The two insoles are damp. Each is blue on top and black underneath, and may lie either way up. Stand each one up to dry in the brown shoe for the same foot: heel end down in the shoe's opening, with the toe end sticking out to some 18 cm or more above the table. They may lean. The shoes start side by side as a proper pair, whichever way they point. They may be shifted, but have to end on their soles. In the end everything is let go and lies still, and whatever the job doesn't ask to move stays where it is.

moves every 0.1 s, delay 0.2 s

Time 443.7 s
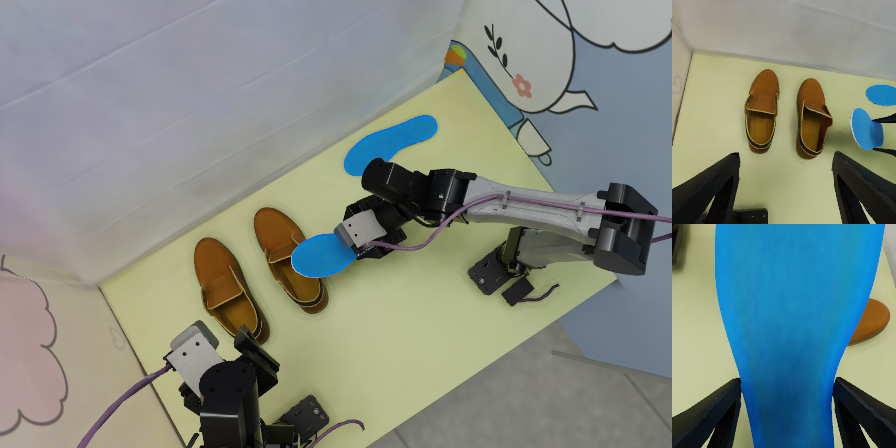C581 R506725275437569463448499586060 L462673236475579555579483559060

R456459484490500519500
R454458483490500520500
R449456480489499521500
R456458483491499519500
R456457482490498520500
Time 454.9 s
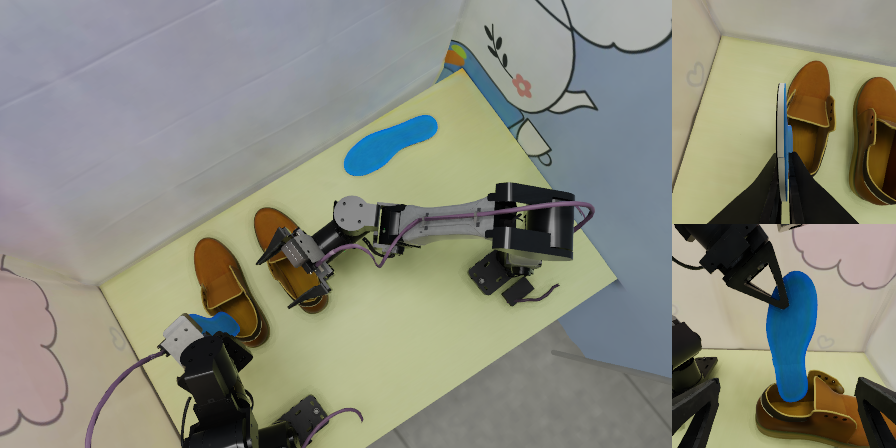C581 R474708256420506440440503580089 L445707235461580545572497569004

L500512500
L500509500
L500506500
L501504500
L501503500
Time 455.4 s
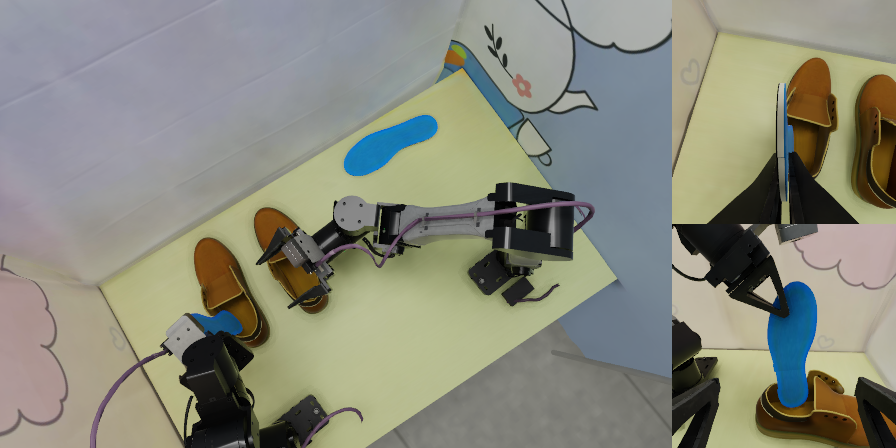C581 R474708256420507440440503580089 L445710235461580545573496569004

L501503500
L501503500
L501503500
L501503499
L501503499
L500502500
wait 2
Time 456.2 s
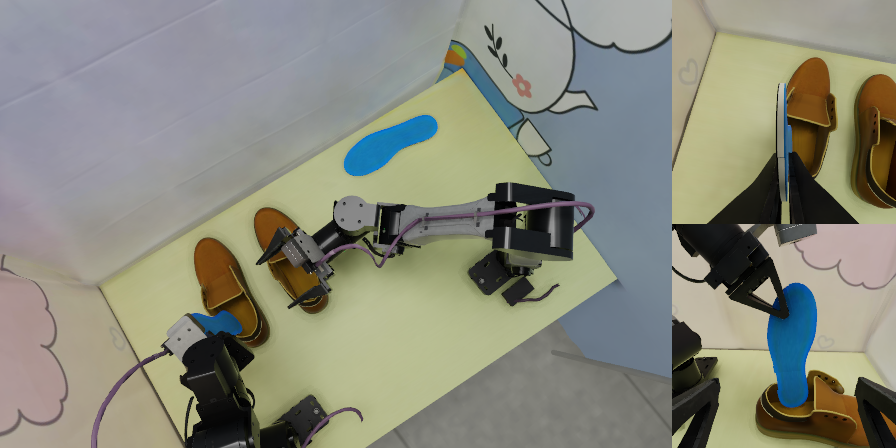C581 R474708256420507440440503580089 L445710235462580546573495568004

hold
hold
hold
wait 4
R503507509504502497495 L500501499500500500540
R506514517508505494495 L500500499500500500540
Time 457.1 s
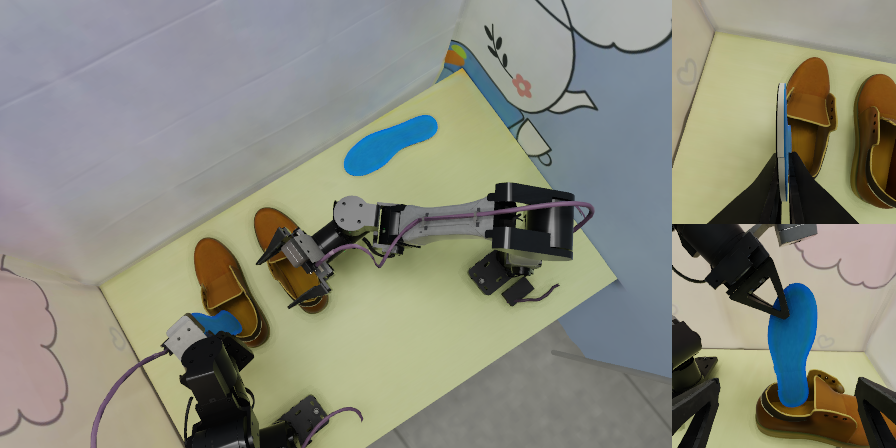C581 R474708256420507440440503580089 L445710235462580546573495568004

R510521527513508491494 L500500500500500500540
R514521533516509491494 L501498500501500500540
R512511527514507494494 L501498500501500500540
R513513528514507494494 L501498500501500500523
R515517529515508492494 L501499500501500500506
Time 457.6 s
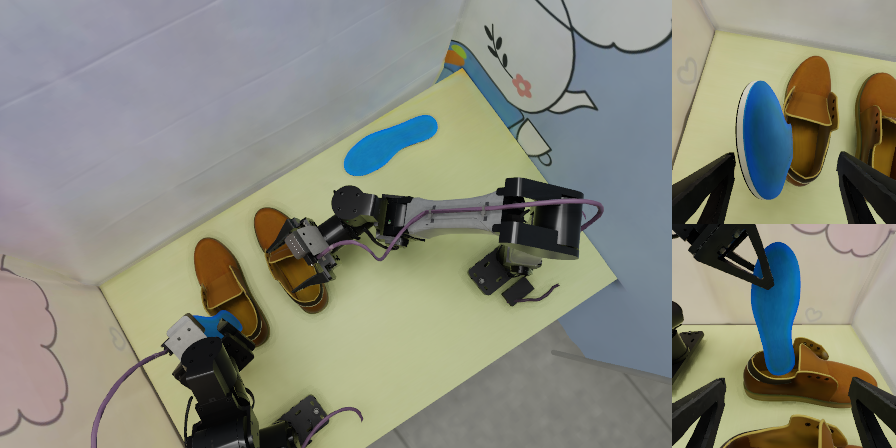C581 R477717265417523448447500585079 L445711235462580546573496568083

R515516527514507493494 L501499500
R516515530515508493494
R517516532516507493494
R516514529515507493494
R518514532515507493494
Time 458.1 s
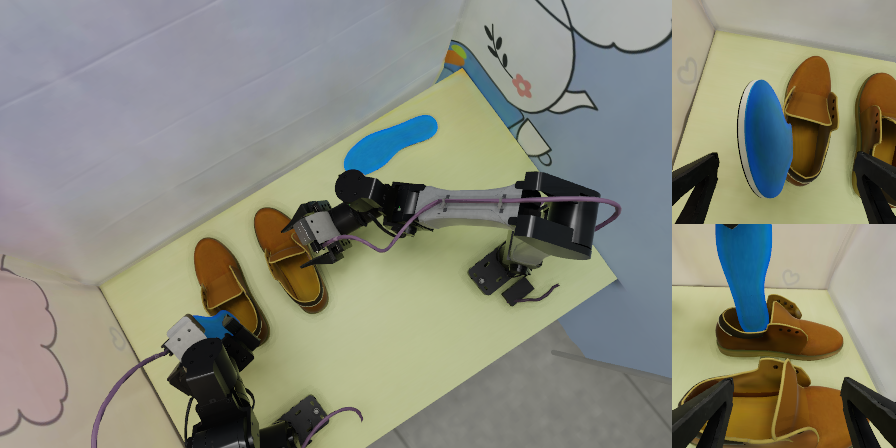C581 R482725276417539461454491588068 L445711235462580546573495568088

R519515532516507492494
R518513531515506493494
R518513533515507493494 L503492497
R519513534516507492494 L507486493
R518510531515506493494 L508482491
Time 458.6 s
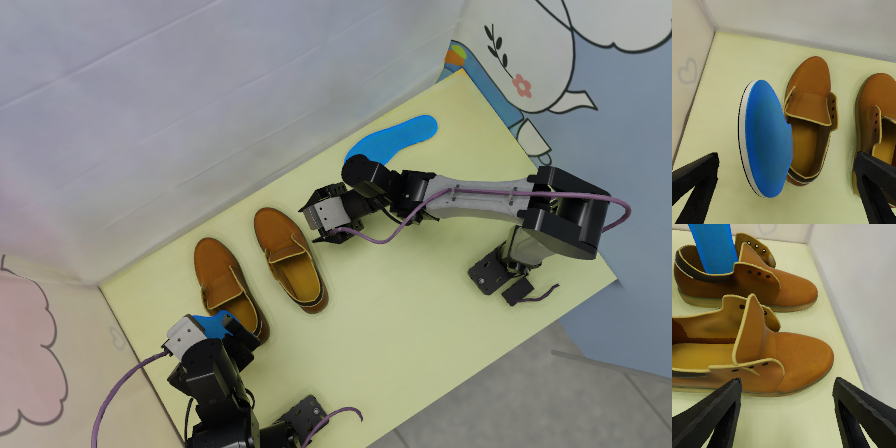C581 R488734288420554476460481590058 L445711235462580546573495568088

R519509534516506493494 L508477488
R521509535516506492494 L507476485
R520508533515506493494 L506479485
R521508534515506492494 L507479484498497501500
R521508535516506491494 L507479483498497501500
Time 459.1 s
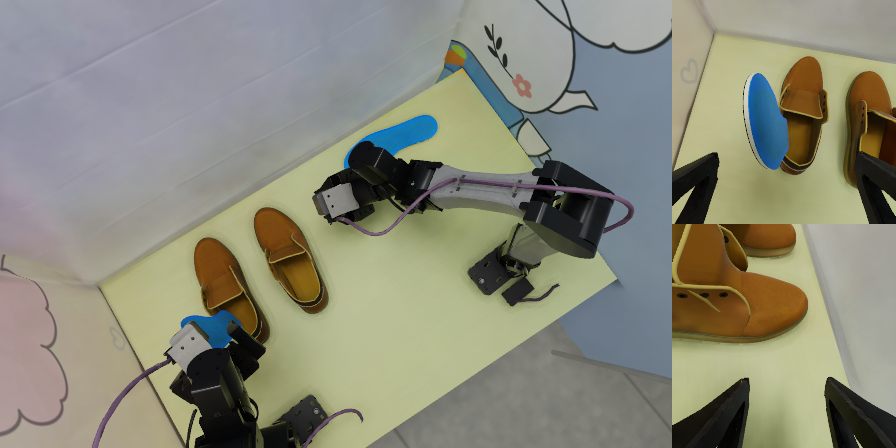C581 R495742302425566493465471589047 L449704232464579549575494566088

R519505532515505492494 L506481484498497501500
R520505533515505492494 L515482492500500498471
R521506533515505491494 L526483500503503495471
R521506533515506491494 L532482506504505493484
R522507533514506490494 L531485513507504492500
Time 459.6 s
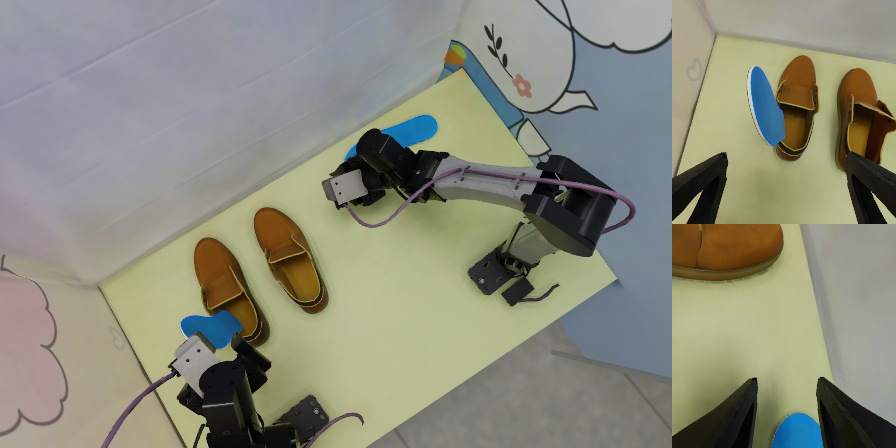C581 R503746314433574509467460585036 L456697230467579551577491563061

R523508533514505489494 L529489520508503491500
R524509534514506488494 L528492526509503491500
R525509534513506488494 L529490532511504490500
R525509533513506487494 L531490537513504490500
R525508534513505488494 L533491539514505490500
